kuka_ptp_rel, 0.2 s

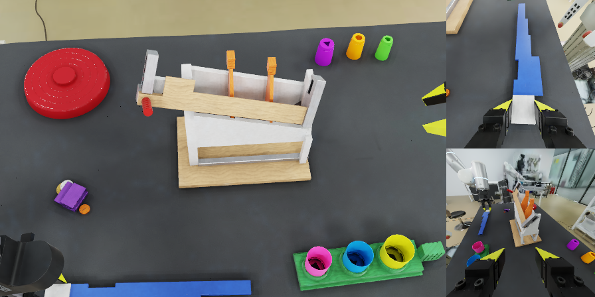R joints -32 -22 42 111 -15 50 -62, 595 -274 226, 19 77 -61, 97 -24 0, 46. L joints -6 -19 33 126 26 56 94, 421 324 29, -4 -33 -94, -100 4 3, 36. Camera 182 68 842, 52 -3 -85, -7 -100 0

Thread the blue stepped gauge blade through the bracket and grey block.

R: GRIP(45.5)
L: PTP_REL {A1 -4.11, A2 6.77, A3 0.31, A4 -0.89, A5 4.27, A6 -4.74, A7 -2.40}
L: GRIP(23.4)
